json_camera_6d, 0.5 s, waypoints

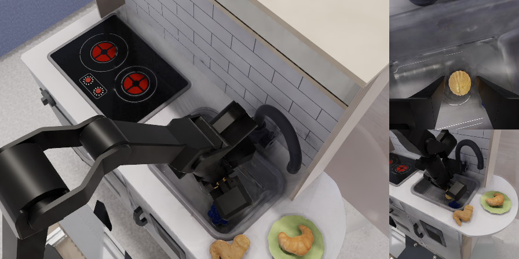R 54 95 816, 28 31 91, 46 79 -41, 44. Camera 795, 0 -46 -89
{"arm": {"position": [0.054, 0.095, 0.816], "rotation": [0.842, -0.534, -0.078, 0.462, 0.788, -0.406], "gripper": 0.044}}

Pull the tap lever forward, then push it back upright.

{"arm": {"position": [0.059, 0.076, 0.784], "rotation": [0.771, -0.598, -0.219, 0.490, 0.777, -0.396], "gripper": 0.044}}
